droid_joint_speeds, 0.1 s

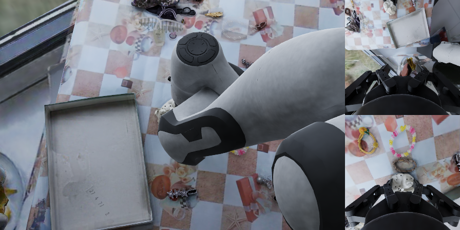R joints 10 25 17 -137 -21 159 107, 426 -66 15, 0 -1 -100, -96 29 0, 59. L joints -1 -41 -1 -152 0 113 45, 335 300 328, 3 1 -100, -100 4 -2, 85. Camera 86 -73 952, 34 5 -94, 14 -99 0

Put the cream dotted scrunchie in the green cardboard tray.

[0.00, 0.00, 0.00, 0.00, -0.01, 0.00, 0.01, 0.77, 0.00, 0.00, 0.00, 0.00, 0.00, 0.00, 0.00, 0.00]
